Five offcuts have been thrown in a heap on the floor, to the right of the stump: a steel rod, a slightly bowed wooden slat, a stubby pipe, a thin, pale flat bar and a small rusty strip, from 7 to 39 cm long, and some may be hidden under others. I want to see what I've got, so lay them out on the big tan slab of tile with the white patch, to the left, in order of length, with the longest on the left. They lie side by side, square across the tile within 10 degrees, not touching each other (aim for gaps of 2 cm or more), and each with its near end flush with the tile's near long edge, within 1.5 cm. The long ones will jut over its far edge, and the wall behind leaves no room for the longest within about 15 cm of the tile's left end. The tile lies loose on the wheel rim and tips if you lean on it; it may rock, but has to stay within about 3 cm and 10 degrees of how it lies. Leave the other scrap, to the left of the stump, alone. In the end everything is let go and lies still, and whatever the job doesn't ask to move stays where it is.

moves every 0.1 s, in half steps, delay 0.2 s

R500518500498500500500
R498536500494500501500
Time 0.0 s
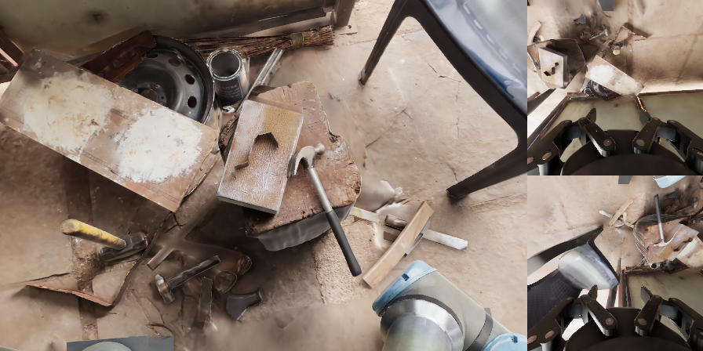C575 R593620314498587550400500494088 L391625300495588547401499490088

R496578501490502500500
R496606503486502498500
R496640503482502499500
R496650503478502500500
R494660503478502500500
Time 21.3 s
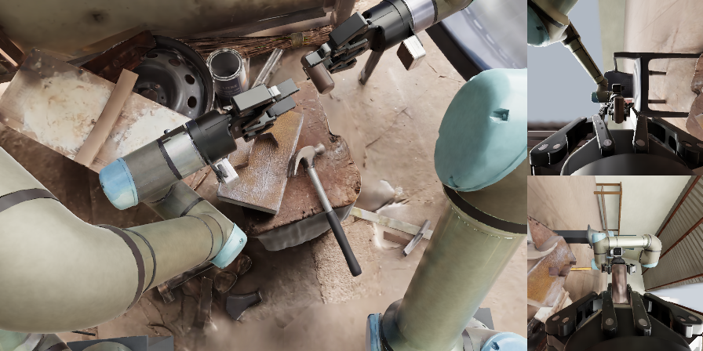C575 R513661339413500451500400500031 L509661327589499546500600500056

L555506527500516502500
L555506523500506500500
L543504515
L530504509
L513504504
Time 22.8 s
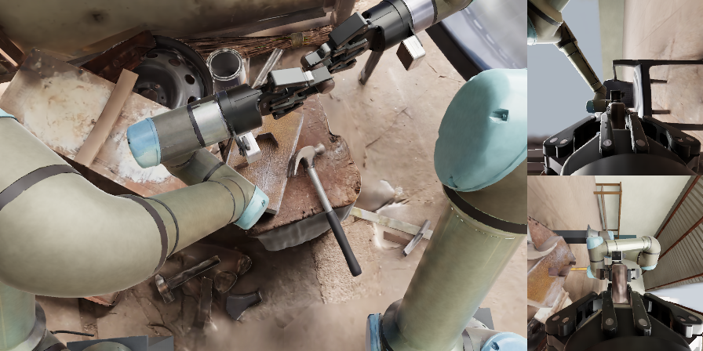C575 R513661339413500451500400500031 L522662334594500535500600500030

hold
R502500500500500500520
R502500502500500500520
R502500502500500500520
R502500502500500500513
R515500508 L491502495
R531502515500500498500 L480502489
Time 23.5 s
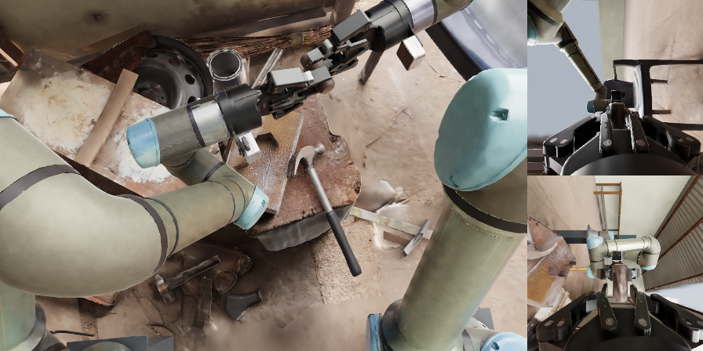C575 R513661339413500451500400500050 L522662334594500535500600501030

R565530513498500486495 L452510480501500508490
R590554507496500474495 L433518475503500516490
R607592482493502461500 L408540473505500532490
R604608466492504451500 L396556475505502542490
R597624449489506445500 L385570479506504550490
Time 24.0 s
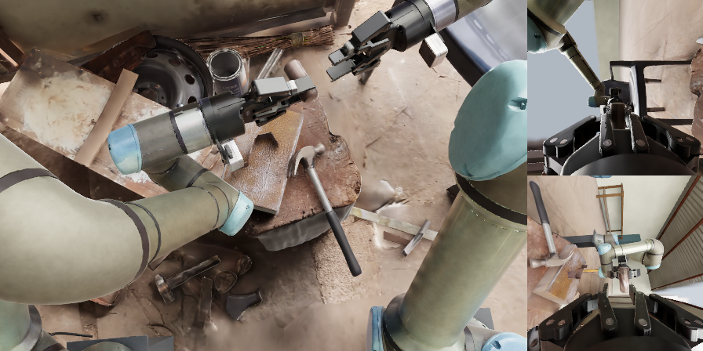C575 R525668341413508451490401502046 L513665330594506535493600502030

R595626448488508443500 L385574479507506552490
R590628442491510445500 L387578480507508554490
R588630443492512442500 L389580480505510554490
R586630443493514444500 L391584482505512554490
R586630443493516444500 L391586482503514552490
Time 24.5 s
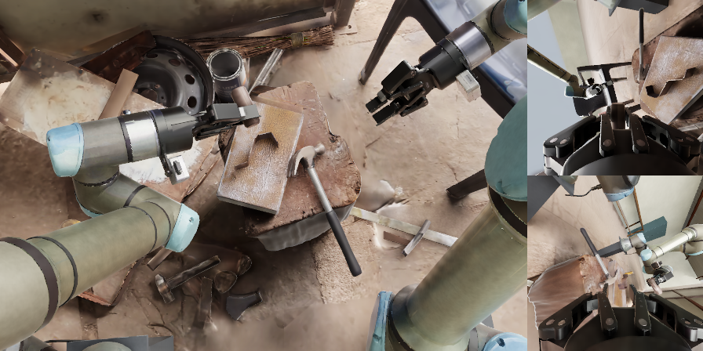C575 R547697329421540453450414511046 L488681325586540532455589507030

R583630441495518446500 L394588483500516551490
R583632441497520446500 L394590483498516551490
R583634441497522448500 L396594483498518551490
R581632442500524449500 L397596481498520549490
R579634440500526449500 L399598480494522548490
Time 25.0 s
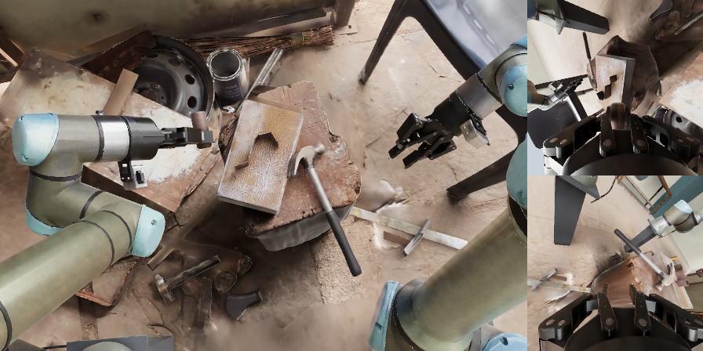C575 R567728316440569461420444523046 L463701321565572523424564516030

R577636440502526451500 L402596482493522546490
R577638440504528453500 L406598483491522546490
R575638441507528454500 L406602483491524544490
R572640443507528456500 L410604483487524543490
R568642444507526458500 L410606483487524541490
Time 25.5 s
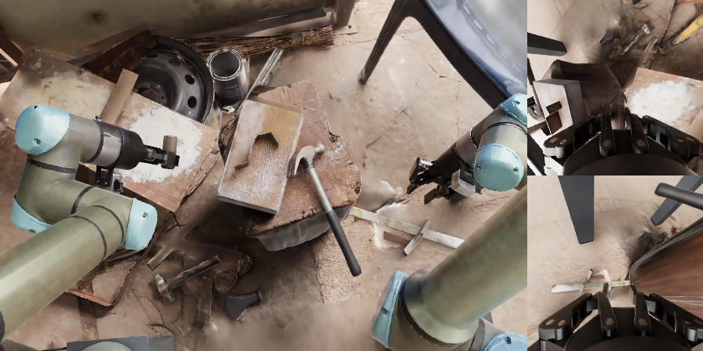C575 R585759303464589472411477540046 L441723317537592510410533528030

R562646447508526464500 L416608482486522539490
R556648448509524468500 L418610483486522537490
R542644459506518477500 L437602486489516528490
R527638467505514481500 L454592490489512520490
R513604484502508489500 L477566494495506509490
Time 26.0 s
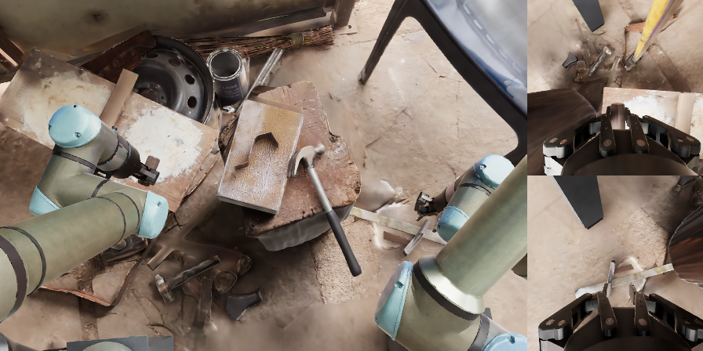C575 R600792291488598483418500557046 L422748314508600496410508543030

R504576489501504496500 L488548498497504505490
R502534498 L496522499
R502514498 L498512498
L498500500
L498500498
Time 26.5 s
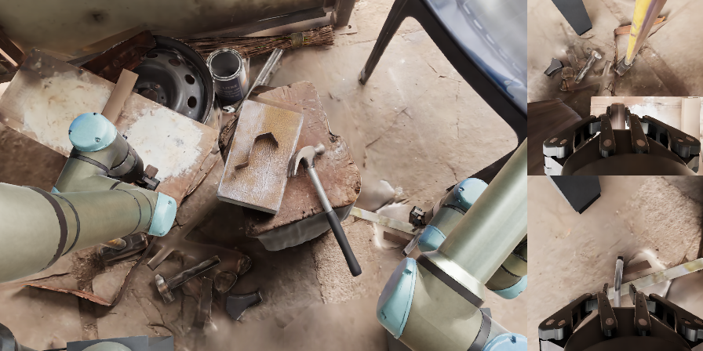C575 R602811287494599485421504561046 L417760313501600493411504546030

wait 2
R498502500 L500508498
R498506498500502500500 L499514496
R495516495500504500500 L497532492
R494524491500506500500 L496544490498500502490
R494530491 L498556490
R497532492 L501556492
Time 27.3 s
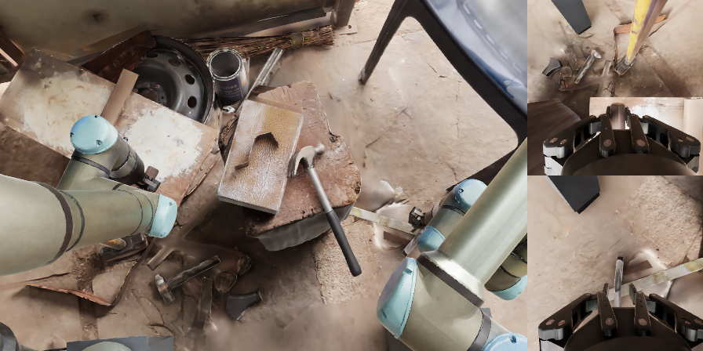C575 R602813287494599486422504562046 L417763312501600493411504546030

R497528496 L501546496
R499522496 L500534498
R500516498 L500522500
R499516496 L502518500
R498510498 L502510500
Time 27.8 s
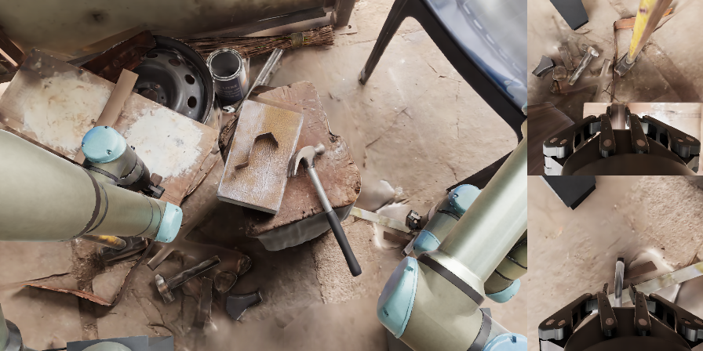C575 R601818285494599486423504563046 L417773311500600492411503546030

R498506498 L502506500
R500502500500500500460 L500502500500500500518
R500502500500500500460 L500502500500500500518
R500500500500500500460 L500500500500500500518
R500500500500500500471 L500500500500500500513
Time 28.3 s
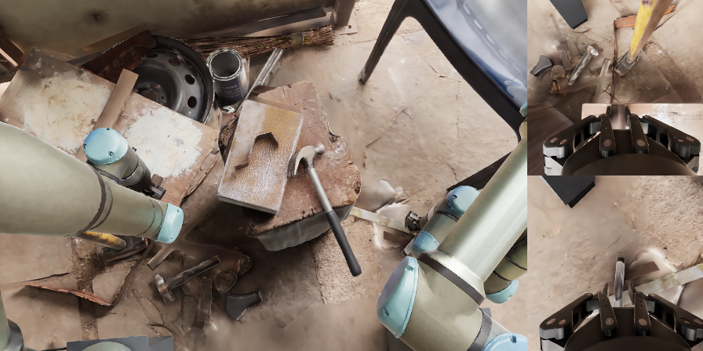C575 R601820285494599486422504563036 L417775311500600492411503546033

R500500500500500500478
R500500500500500500478
R500500500500500500478
hold
R500486500 L500490500
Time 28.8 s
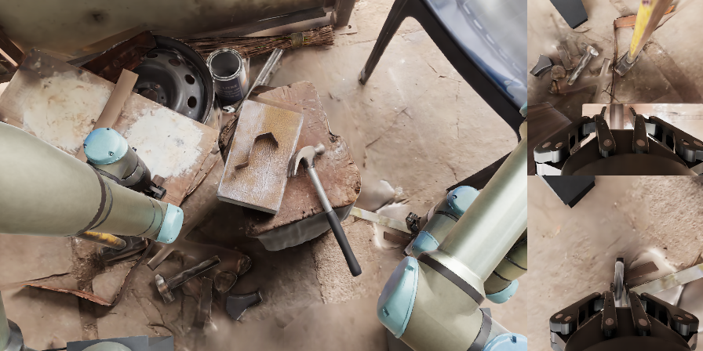C575 R601820285494599486423504563022 L417775311500600492411503546048

R500470500 L500480500
R498440500 L502456500
R498420502 L502440500
R488384510497494507490 L512412502503496495500
R477362520494490513490 L521394503507494491500
R459348535491482522490 L539382506511486482500
R448352541490480526490 L552384509512482478500
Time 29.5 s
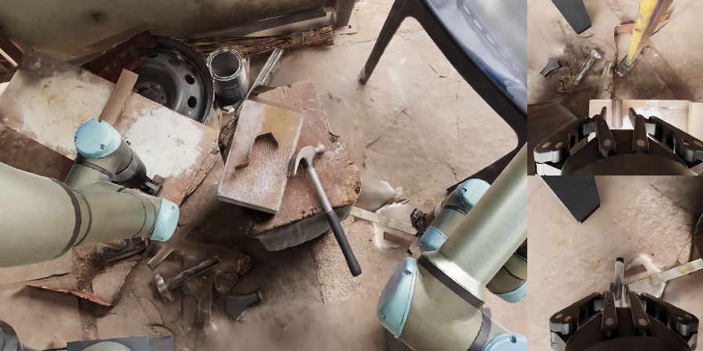C575 R600803286491598484421503562022 L418762311501600493411504545048

R439356547491476532490 L569392513515478471500
R435360549492476536490 L575396514517476467500
R430364552492474540490 L582400515516474463500
R426364555495474541490 L584400514516474461500
R424366553495474543490 L587402514513474459500
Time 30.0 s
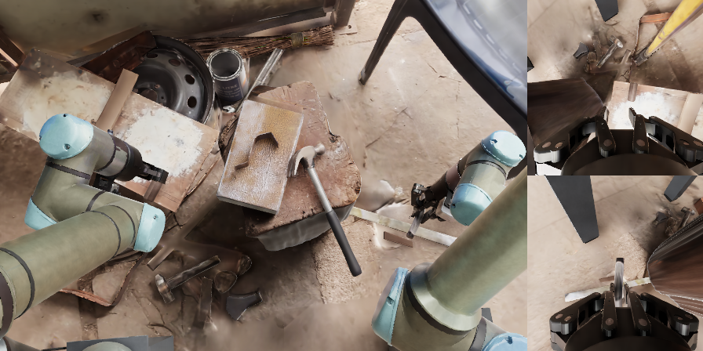C575 R587770295472592474413487548022 L431737314522597506407519532048

R424368553497474543490 L587404514513474459500
R420370554497474545490 L590406515511474456500
R418368554500476547490 L590406515511476456500
R416370553502478548490 L590406515508478452500
R416370553502478548490 L591408513506478452500
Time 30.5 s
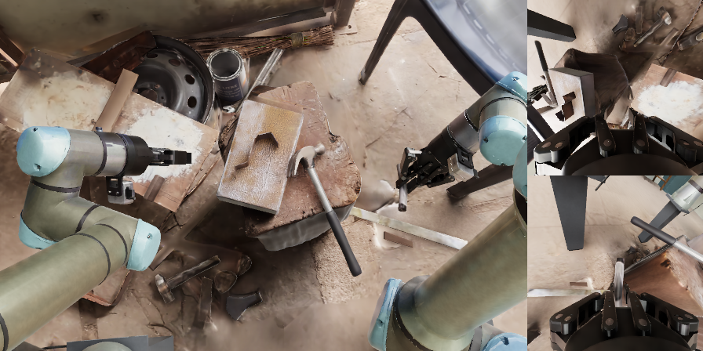C575 R569740307448577462415458531022 L451715318549584524413546517048

R413372551504480550490 L591410513504478451500
R412372553504482550490 L593412513504480451500
R411376549507484552490 L593412513504482449500
R409376552507484552490 L596412514501484447500
R409376550507486554490 L596412514499486447500
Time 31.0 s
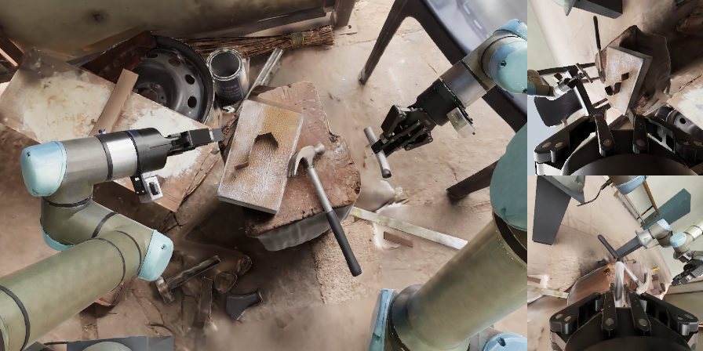C575 R549710319429553454434427517022 L472694321572558538435576506048

R409376552507490554490 L596412514499488447500
R409376550509492553490 L596414514499490447500
R409378550511494553490 L593416513499492445500
R413384547511496551490 L583426512498494452500
R419392546510498547490 L573436510499496458500
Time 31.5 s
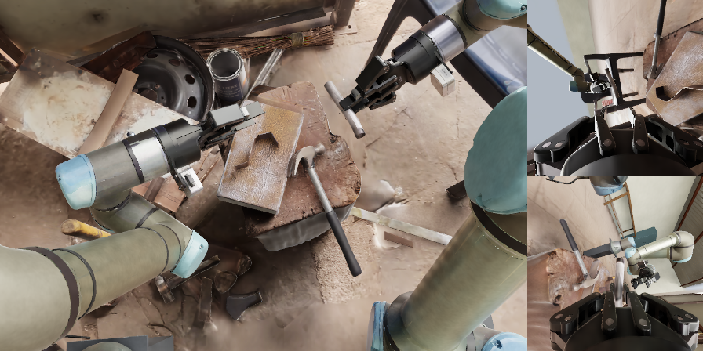C575 R529682330417523449469405507022 L494673325585524546472596501048

R439420535506500536490 L552454508499498470500
R453442524504500526490 L539466506498498478500
R479474510502500514490 L516484501498500490500
R491488506503500506490 L508494501
hold
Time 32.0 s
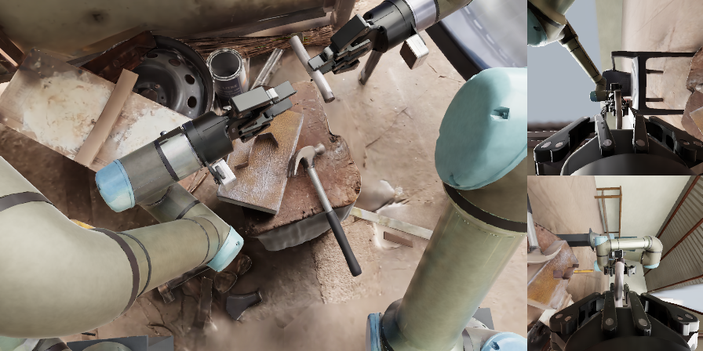C575 R514662339414501449499400501022 L507662327587501549499600500048

hold
hold
hold
L507502503500506500500
L512504508500512500500
L529506517500514500500
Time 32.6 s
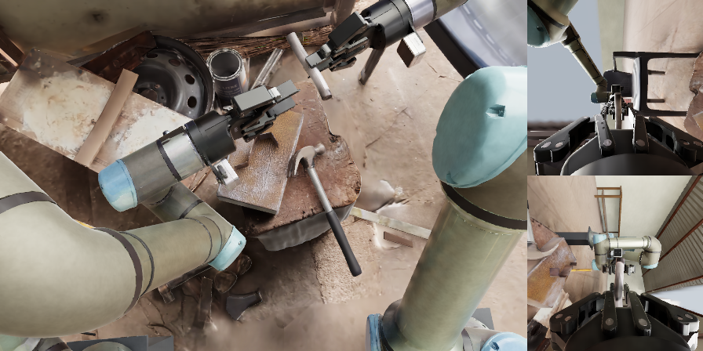C575 R513661339414500449500400500022 L508661327588500548500600500048

L540506524500514500500
L549504524500508500500
L546504521
L535502512
L526502510
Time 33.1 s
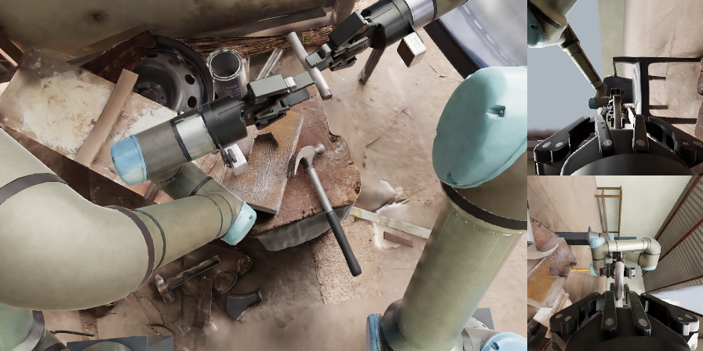C575 R513661339414500449500400500022 L515662331592500540500600500048

L511500504
L506502501
L500502500500500500460
L500500500500500500460
L500500500500500500460
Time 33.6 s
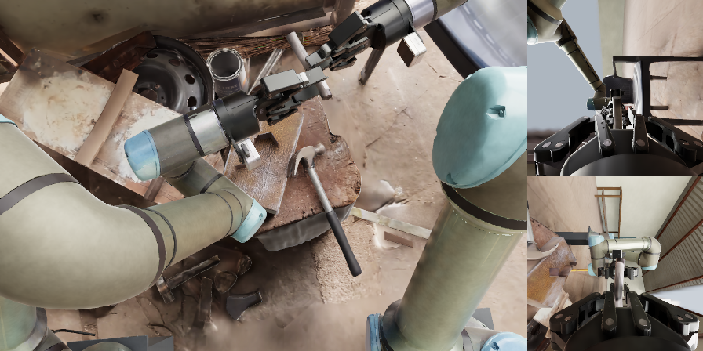C575 R513661339414500449500400500022 L519662333592500540500600500048

L500500500500500500467
L500502500500500500480
L500502500500500500480
L500502500500500500480
hold
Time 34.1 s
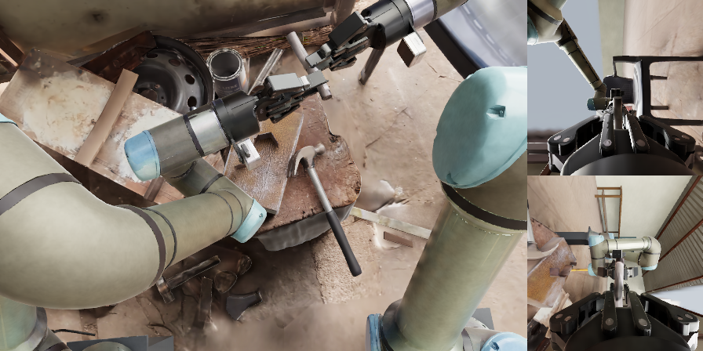C575 R513661339414500449500400500022 L519662333592500540500600500020

R500500500498500500520
R500500500498500500520
R500500500500500500520
R500502500502500500512
R513504508 L489500494
R526502512 L478500488
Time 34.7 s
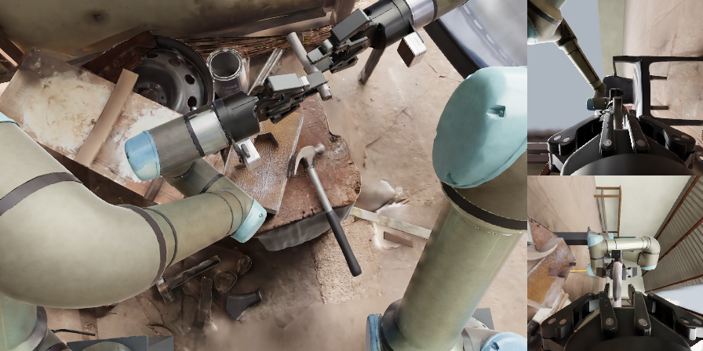C575 R513661339414500449500400500042 L520662333592500540500600500020

R559524514507498495514 L448510480501500508490
R583546510512498490514 L428518480502500514490
R600584493525498482513 L400542482503500528490
R599602473533498476500 L389558488504502536490
R594618458538496473500 L379572492505504544490
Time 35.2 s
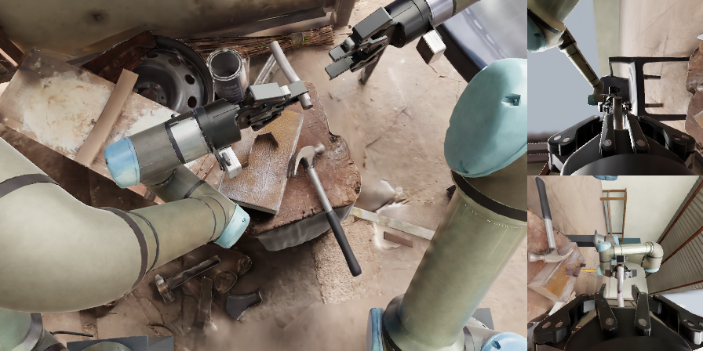C575 R525667341415507448496400494056 L510666330591506540493600501020

R592620454538494473500 L382574496506504546490
R587622451538492473500 L382576497506506546490
R585624449538490471500 L382576497506506546490
R582624448536490472500 L380578500504510546490
R582626448535488470500 L382578499504510546490
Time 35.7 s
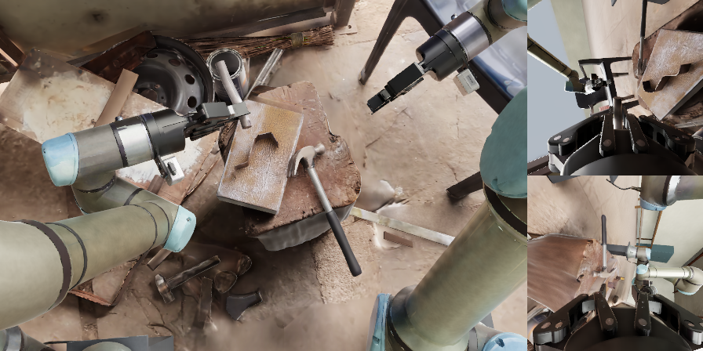C575 R546694332422539451477409465056 L483683328585536538460591505020

R582626448535488470500 L381578502504512546490
R581626448535486470500 L382578499504512546490
R581626448534484472500 L381580502502516546490
R578626446532484470500 L383580501499516545490
R578626446532482470500 L383580505499518543490
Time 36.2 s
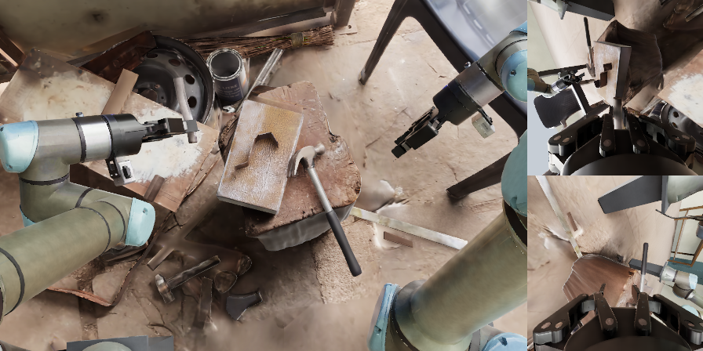C575 R564723320439568460462430439056 L456702328570564532430571511020

R576628447530482471500 L383578503499518543490
R574630447528482471500 L383580505497520543490
R574630447527482469500 L385582503495520541490
R572632447525482469500 L385584505494522539490
R571632450523480470500 L385584503494522539490
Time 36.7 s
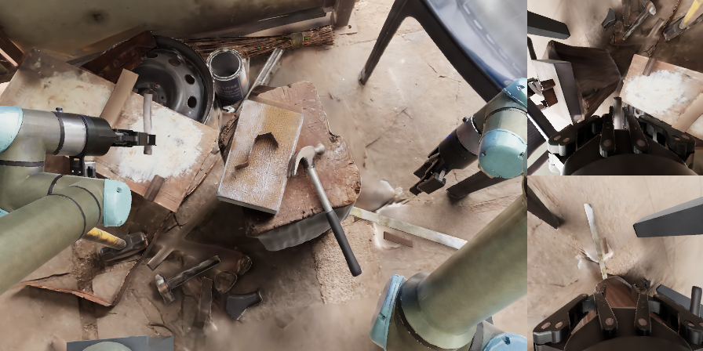C575 R582752308463589472459457420056 L429721329547585522412543522020

R567636450522482472500 L385588505492522538490
R564634449522482472500 L387588505490522538490
R557638452518484475500 L391592504490522534490
R551642455514484475500 L395594503490522534490
R537636467509488482500 L415592502490518526490
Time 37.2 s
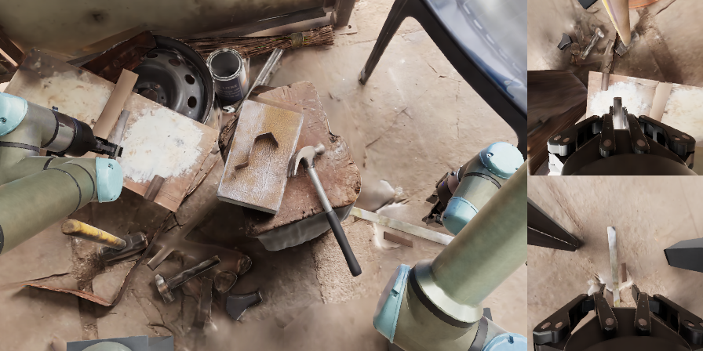C575 R598783297489598487464483408056 L403741329522597510408517536020

R528628475506492487500 L434586503491514522490
R514596487503496493500 L464566502496508511490
R507570491 L482548503499504506490
R500532498 L496522503
R500514498 L498510502
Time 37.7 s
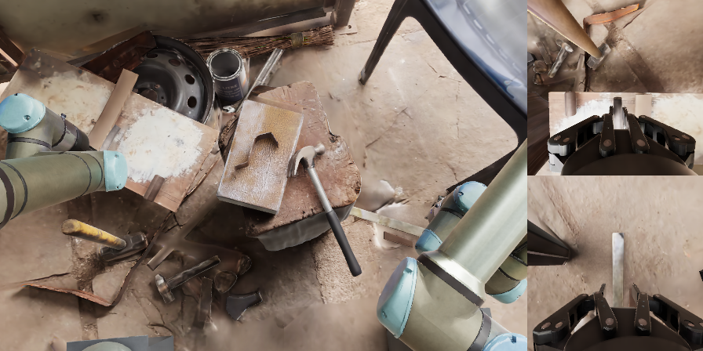C575 R606810291501600493470493405056 L387760329505600502411504546020

hold
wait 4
R500504498 L499506504
R500508498 L499512504
R500518498502498500500 L499530504
R502526498 L497542505500500502490
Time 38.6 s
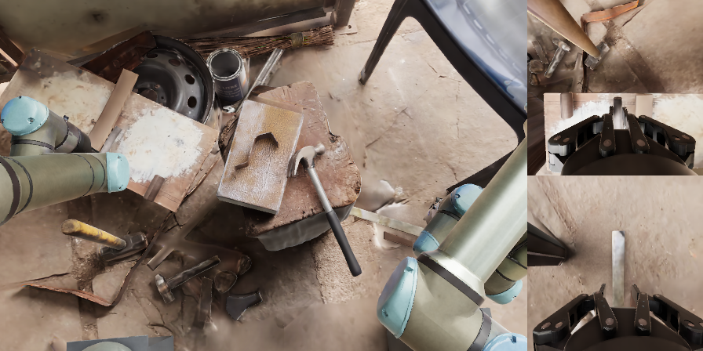C575 R606813290501600493470493405056 L387762330505600502411503546020

R502532498 L499552504
R500532498 L500552502
R500526498 L502542500
R500522498 L502530500
R500516500 L502520500
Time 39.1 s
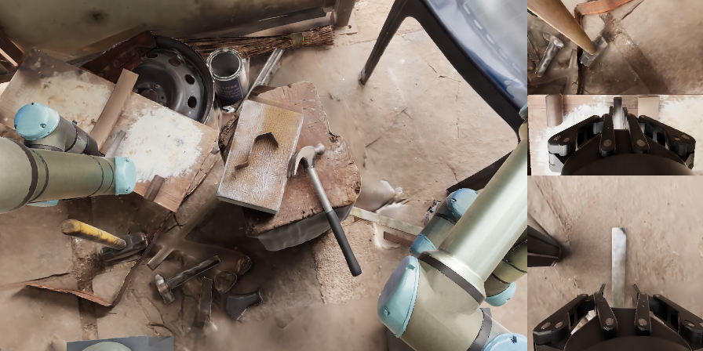C575 R606819290501600493471494405056 L387772331504600502412503547020

R500514500 L502518500
R500508502 L500510500
R500504502
R500502502500500500460 L500500500500500500518
R500500500500500500460 L500500500500500500518
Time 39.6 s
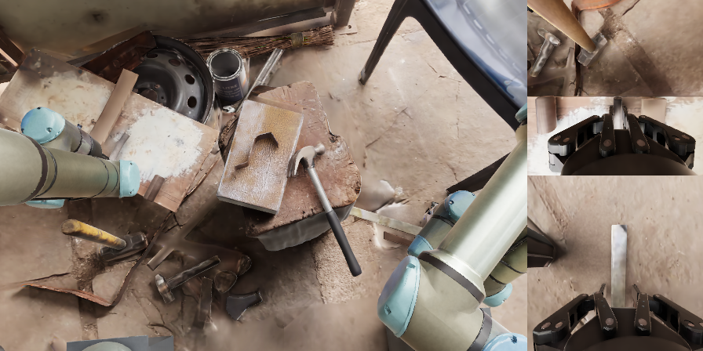C575 R606822290501600493471494405056 L387776331504600502412503547020

R500500500500500500460 L500500500500500500518
R500500500500500500461 L500500500500500500511
R498500500500500500469
R498500500500500500469
R500500500500500500469
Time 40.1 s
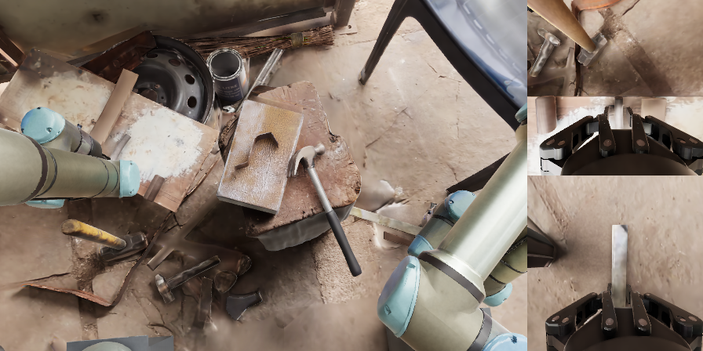C575 R606823290501600494471494405031 L387776331504600502412503547038

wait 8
R504486497 L500486500
R510472496 L500474500
R525444494498500500490 L502444500
R537426494496502499490 L504426499500498498500
R541388493494508503490 L526394500503494491518
R538362498495512507490 L544380497506490485518
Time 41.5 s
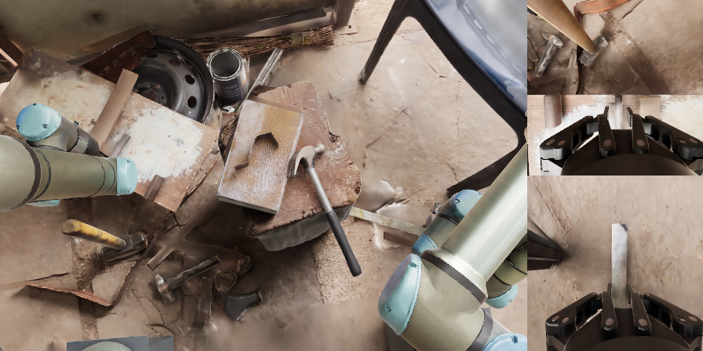C575 R608816289501600493471493405031 L387770331504600502412503547038

R514342510490520516490 L572376496510484476517
R489342520485526519490 L586386496513480471506
R461344531479532522490 L603396497513476467500
R447348533477532520490 L605400497512476465500
R435354535475532522490 L609404496512476462500
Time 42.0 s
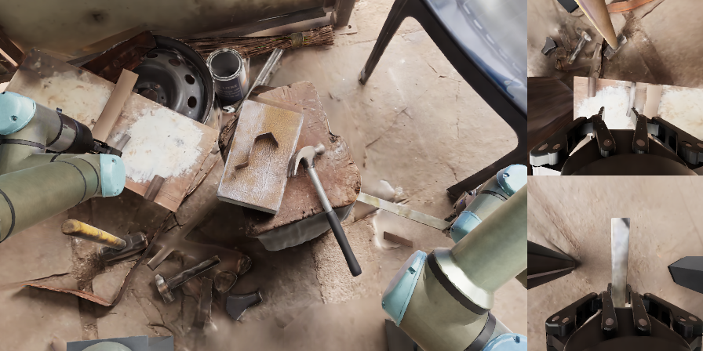C575 R611785289489598484459481411031 L401745331519598510408514537056

R431356536474530525490 L611406496511476460500
R425360535472528527490 L615408495509476458500
R421360536472526527490 L615408495507478458500
R412362533470524527490 L615410495507478456500
R412364533470522527473 L615410495507478456500
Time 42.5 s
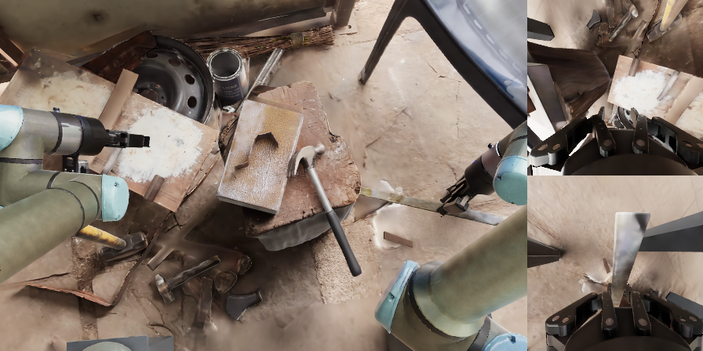C575 R595752297465589469446454429029 L426723330545586524411540522056

R408368534470518529484 L617412495505480455500
R500500500500500500500 L500500500500500500500
R500500500500500500500 L500500500500500500500
R509512492 L486508500
R478462512491506508500 L532476497502494488500
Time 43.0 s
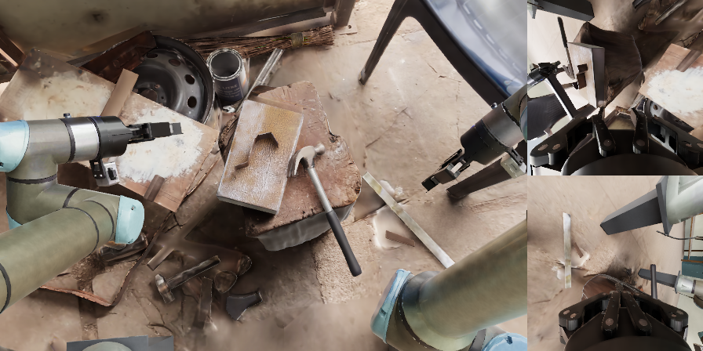C575 R582732301449576461447436444000 L443709330560573533420559514056

hold
hold
hold
hold
R506516499503500495540
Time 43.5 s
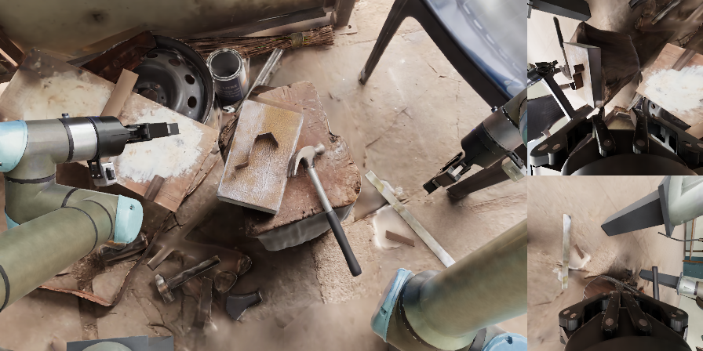C575 R581730302447575460447434446000 L445708330561572534421560514056

R510532498507500491540
R520568499513502480540
R528592499516504473540
R538622498521504466530
R542636495522504464519
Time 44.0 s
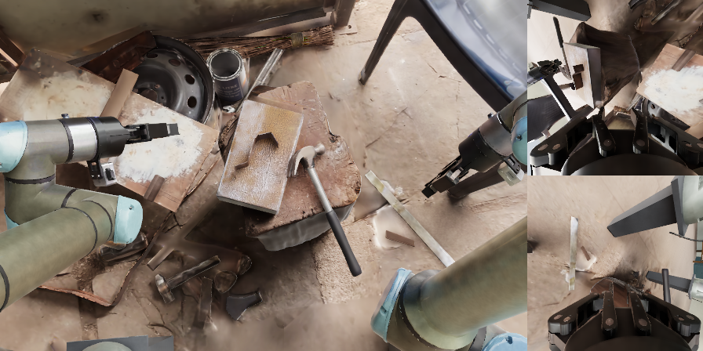C575 R584738302454581465442442443032 L444708330561572534421560513056

R544646495522504462507
R542648495522506464500
R538648496521506468500
R532648495519504470500
R525648494514504475500
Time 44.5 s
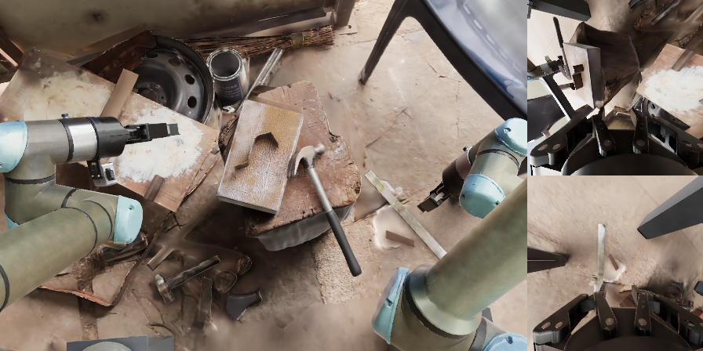C575 R593770301479596482427472438056 L444708330561572534421560513056

R519650493513502480500
R509638494508502488500
R503624495505500493500
R500588498
R500562498
